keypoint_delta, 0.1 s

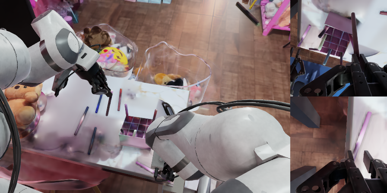R 59 899 377, -38 92 5, 19 3 98, 24. L -132 737 598, 44 90 -6, -8 10 99, 9. Camera 969, 0 79 62, 100 0 0

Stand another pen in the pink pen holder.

R522516476474487542487484529 L508499469524484513527486531
